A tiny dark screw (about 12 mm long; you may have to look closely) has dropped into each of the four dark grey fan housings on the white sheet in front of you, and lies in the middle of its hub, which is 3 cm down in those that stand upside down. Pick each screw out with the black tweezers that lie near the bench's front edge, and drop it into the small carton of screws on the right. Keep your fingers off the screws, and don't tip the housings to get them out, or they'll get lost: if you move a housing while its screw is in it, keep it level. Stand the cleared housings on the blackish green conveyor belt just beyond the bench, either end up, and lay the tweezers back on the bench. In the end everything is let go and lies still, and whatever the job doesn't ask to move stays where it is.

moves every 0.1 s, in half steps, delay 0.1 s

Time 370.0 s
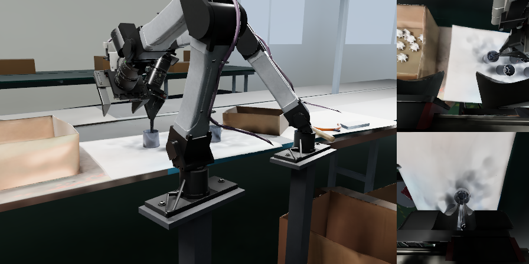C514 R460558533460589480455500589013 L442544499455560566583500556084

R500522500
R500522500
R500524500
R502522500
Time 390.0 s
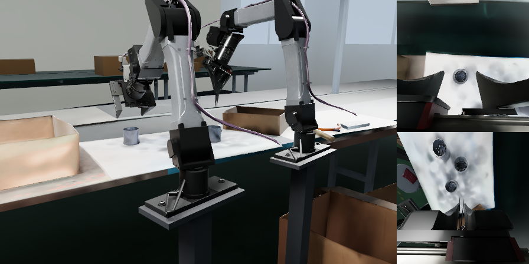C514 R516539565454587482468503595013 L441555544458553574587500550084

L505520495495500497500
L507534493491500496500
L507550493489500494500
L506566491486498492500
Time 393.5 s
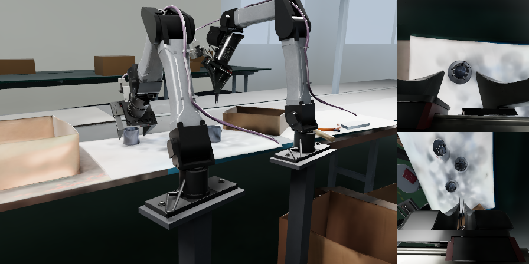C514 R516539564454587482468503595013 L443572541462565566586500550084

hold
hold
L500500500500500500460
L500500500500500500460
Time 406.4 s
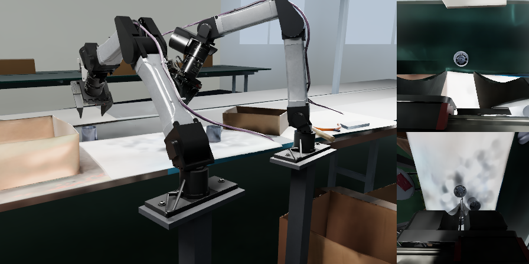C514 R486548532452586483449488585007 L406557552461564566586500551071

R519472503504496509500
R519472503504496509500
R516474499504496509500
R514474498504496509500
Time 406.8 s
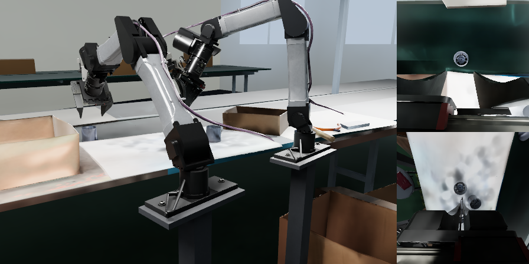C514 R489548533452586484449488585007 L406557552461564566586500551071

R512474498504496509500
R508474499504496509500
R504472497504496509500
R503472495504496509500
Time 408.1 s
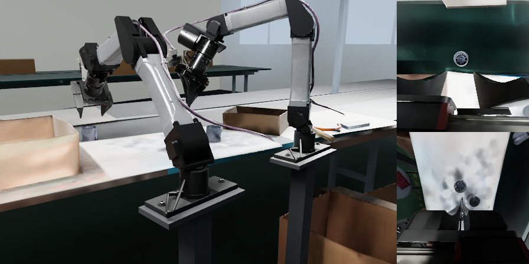C514 R491545533448584484449484584007 L406557552461564566586500551071

R525500526491506496500 L537478491
R540496544491510496500 L560464483502496502500
R532494541493508497500 L554452484505496503500
R534484543494506499500 L563426491509494506514
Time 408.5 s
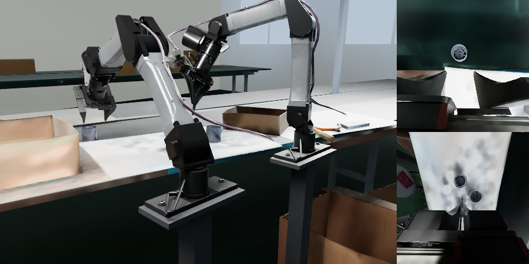C514 R496545538451585483452490587007 L411560550464568564587500550071

R541478546494508501500 L569420486512492508514
R545468559496510503500 L577430478509488506508
R527466546501506506500 L558444484509490504500
R525462546501504508500 L556456482509488504500
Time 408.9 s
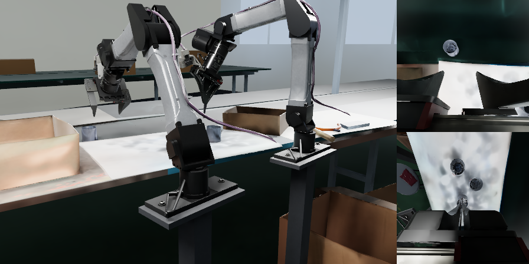C514 R506545547453586482459496591007 L424553548462565566587500550085

R533462551499506506500 L561466475509488504500
R544458563499510504500 L574468471507486503500
R527464550501506506500 L560462481509488504500
R525472550499504506500 L558460482509488504500
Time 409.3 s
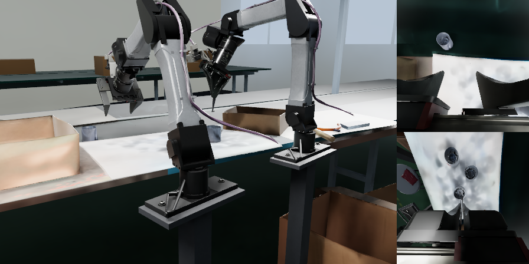C514 R513541553452586483464498593007 L433553546461565565586500551085

R536480553496506503500 L560468473509486504500
R544484565494510501500 L574472469509486504500
R527492550496506501500 L555470478509488504500
R528496552498504502500 L555470478509488504500
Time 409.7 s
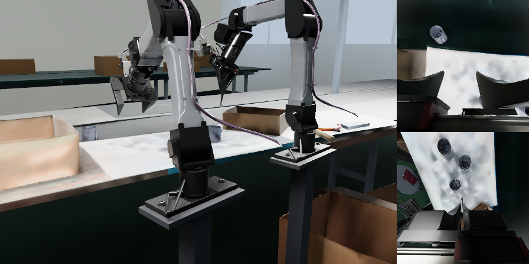C514 R522538562450585485472500596007 L446552543459563566585501553085

R537496556500506502500 L558472473509486504500
R547496569500510502500 L574476469509486504500
R532498551 L553472478511486504500
R532500551500504500500 L548472475511486504500
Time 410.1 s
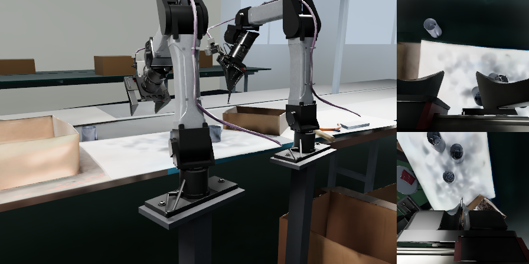C514 R530537571449585488477500597007 L457552540458562566584501554085

R538500556500506500500 L554476472511484504500
R549500570500510502500 L569476467511484502500
R534502553500508500500 L551474477511486502500
R534502553498506500500 L540476475511484502500
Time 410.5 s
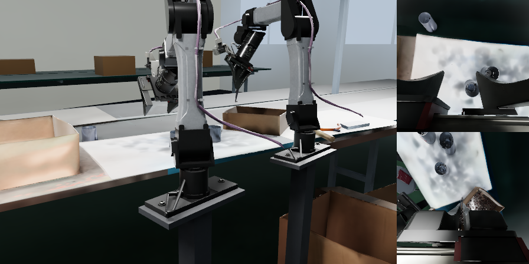C514 R536537578449585491482500598007 L467551538456561566583501555085

R538500556498508500500 L541484470507484503500
R551502570500510502500 L555490466507486503500
R536504553500508502500 L540486473507488503500
R535506551498506500500 L526494473507486503500
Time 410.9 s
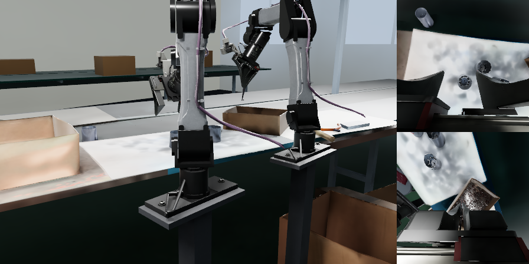C514 R545537588448585496490499599007 L477551536454560566582500557085

R538508554498508500500 L520502476507486503500
R541512558498508500500 L524508475507488503500
R537524548498508500500 L517508481509490503500
R525530538 L505508485509490503500
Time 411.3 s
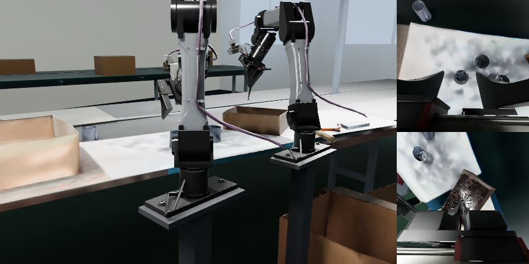C514 R551538594448585497494499600007 L480554534453560565581501559085

R517532527498502500500 L500508486507490503500
R513530526498502500500 L498508488505492503500
R509526517 L500506488504492501500
R506530511494502501500 L498508488502492502500
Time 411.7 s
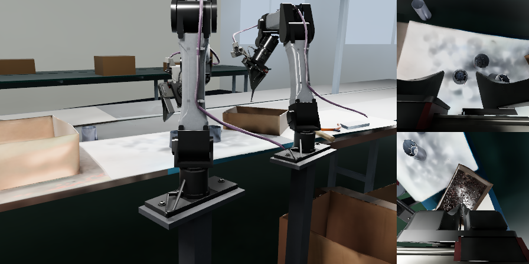C514 R554540598448585499495498600007 L481556534451558566580499560085

R504532509494502501500 L498510488502494502500
R503538506492502501500 L498512490502494502500
R505540503492502501500 L500516488500494502500
R505538503490502500500 L500516488498494502500
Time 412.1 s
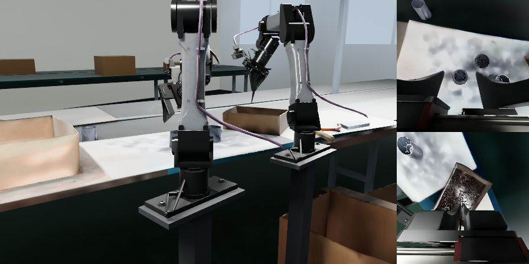C514 R554542599448585501496497600007 L481556534451557566580498560085

R502532502490500500500 L500516488498494502500
R500530502492500499500 L498514488498494502500
R500526502492500501500 L498512488500494502500
R502524500492500501500 L498510488500494502500
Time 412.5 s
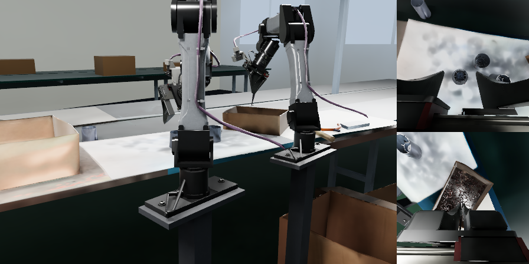C514 R555544599448585500496497600007 L481557534451557566580499560085

R502522500492500501500 L498510488500494502500
R502522500492502499500 L498510488500494502500
R500522500492502499500 L499506492
R500522500492502499500 L499502496
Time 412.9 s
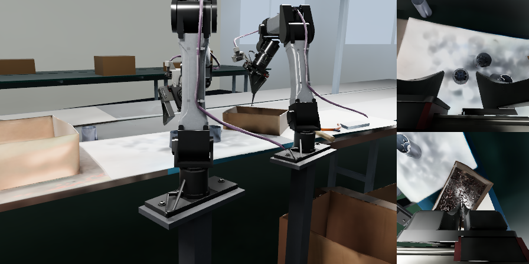C514 R555545599447585500496498600007 L481558533450557565579499562085

R500520500494502499500
R500512498
R500504500
hold
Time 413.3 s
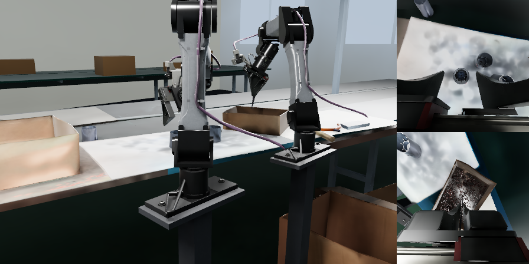C514 R555547599448585498496500600007 L481558532449557564578499563085

hold
R500500500500500500514 L504502499
R500500500500500500507 L506504499
L508516497496498499500
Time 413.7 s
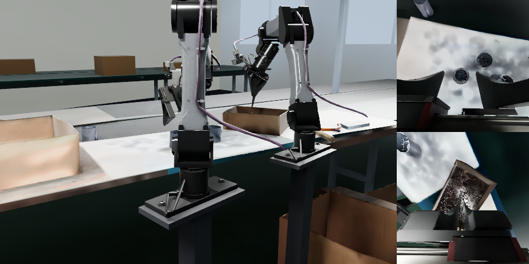C514 R555547599448585498496500600015 L481559532449557565578499562085

L508526497495496497500
L508540497493494495500
L505544495491494494500
L503536495493494495500
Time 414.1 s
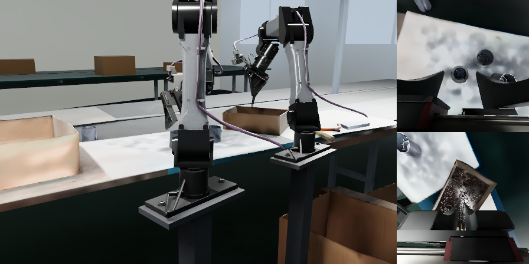C514 R555547599448585498496500600015 L482563532449559563577499564085

L501530496495494495500
L501526496495494495500
L501524496495496497500
L501522496495496497500
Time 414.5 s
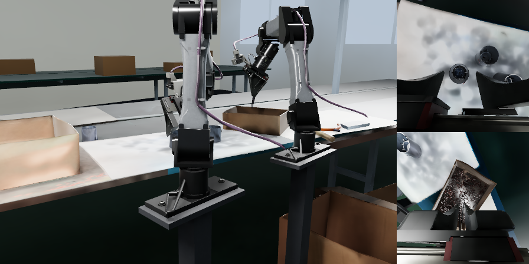C514 R555547599448585498496500600015 L483567532449562560575499566085

L499516496
L499516496495498497500
L499518496495498497500
L499518496495498497500
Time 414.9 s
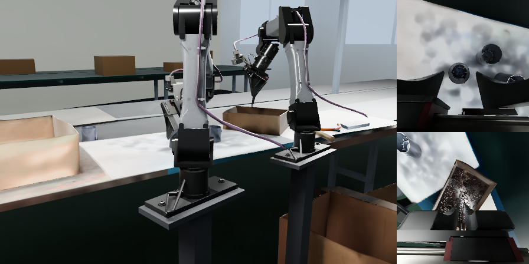C514 R555547599448585498496500600015 L483570531449563558575499567085

L499516496
L500512498
L500508498
L500508498
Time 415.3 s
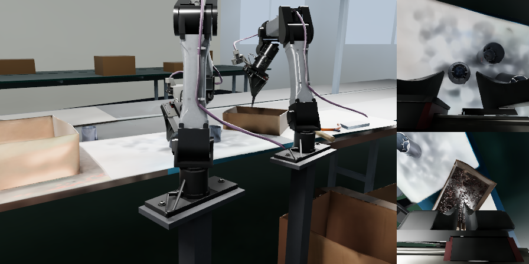C514 R555547599448585498496500600015 L483571531449564557574499567085

L500506498
L500506498
L500506498
L500504498
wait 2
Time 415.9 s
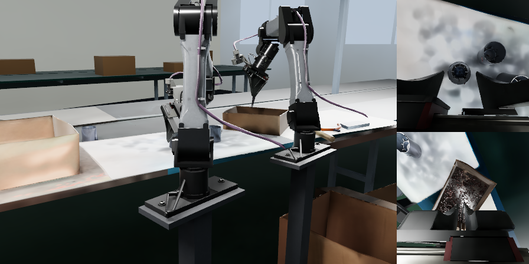C514 R555547599448585498496500600015 L483572531449564557574499567085

hold
R500498500 L502502500498500500460
R500496500 L502500500498500500460
R500484500 L500500502500500500477
R500470500 L499496504502500500492
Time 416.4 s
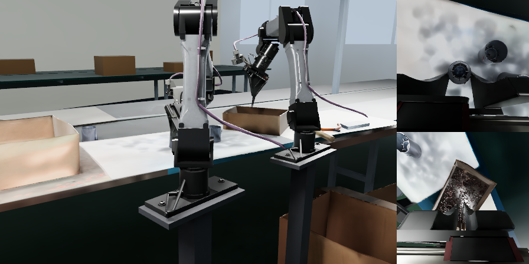C514 R555547599448585498496500600015 L483572530449565556574500567053

R501454504 L501498504502500500492
R500442510 L501498504500500500492
R497448509 L501494504
R495458507 L501490504502500500490
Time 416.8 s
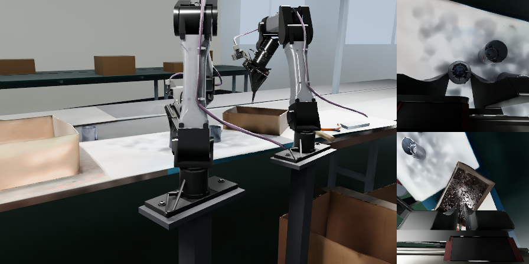C514 R555542599448585497496501600015 L483572530449565556574500567053

R483472495 L499474506505502503490
R471480487502498500500 L497456507507506505490
R454484468502496498500 L496432509512508508490
R437484452502494498500 L496408511516512511490
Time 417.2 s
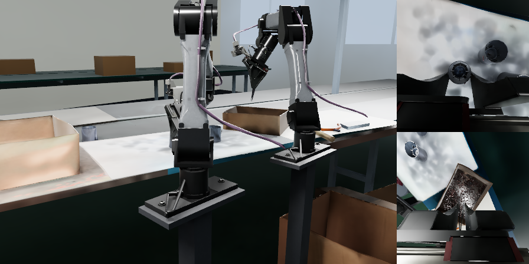C514 R553540598448585497496502600015 L483572530449565557574500567053

R429480442503494495500 L493400516516512511490
R430472439505494495500 L488408514514512512490
R456470457505498495500 L490434512510510510490
R458476457505500495500 L474442525509506506490
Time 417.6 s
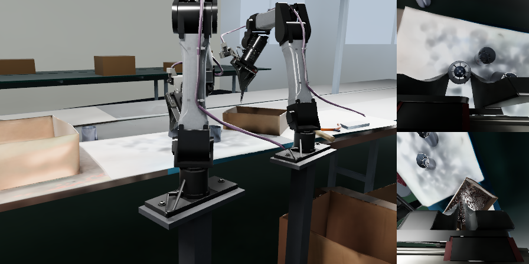C514 R541540591449585492490503599015 L483563531449560562577500563053

R453480454507500495500 L456446536509504504490
R462480458505498495500 L460448538511502504490
R464476460505500495500 L453460543507502503490
R467478465507500495500 L444472551
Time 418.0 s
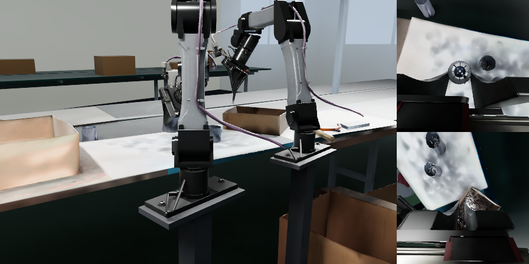C514 R533540585450586491488503599015 L477559534449558563578500563053

R460478458507498495500 L429474557502502502490
R460478456506498497500 L427476556502502500490
R460476460508500497500 L429476557
R460478460508500497500 L427476558502504500490
